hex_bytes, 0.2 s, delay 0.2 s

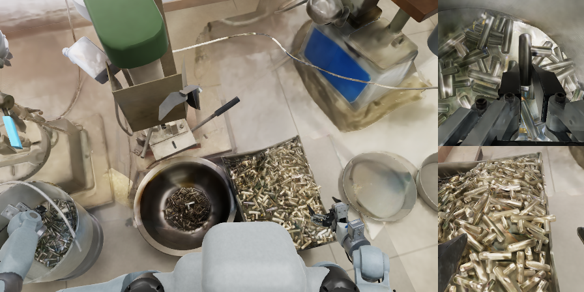R 372 1162 316, -24 58 78, 96 1 28, 101. L -740 1299 302, -36 87 34, 52 -12 84, 12. Camera 1542, 0 91 42, 100 0 0

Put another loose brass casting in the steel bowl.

80080080080080080000073F7BD5D779481A863FFF
